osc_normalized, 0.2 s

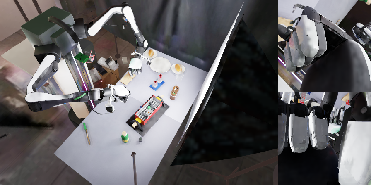R 370 -77 151, -36 21 -91, -53 -85 2, 21, tips 33 93 71, 35 45 76, 22 74 4, 40 70 -7, 51 71 -24. L 287 245 51, -54 -17 -82, 27 -96 2, 39, tips 34 -101 84, 36 -35 86, 20 -70 21, 33 -71 6, 48 -69 -7. Camera 799 -554 1161, -28 49 -83, 87 50 0

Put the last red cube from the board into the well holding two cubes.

[0.000, 0.000, 0.000, 0.000, 0.000, 0.000, 0.47, 0.000, 0.000, 0.000, 0.000, 0.000, 0.000, 0.000, 0.000, 0.000, 0.000, 0.000, 0.000, 0.000, 0.000, 0.000, -0.011, 0.019, -0.016, -0.017, 0.063, 0.210, 0.09, 0.000, 0.000, 0.000, 0.000, 0.000, 0.000, 0.000, 0.000, 0.000, 0.000, 0.000, 0.000, 0.000, 0.000, 0.000]
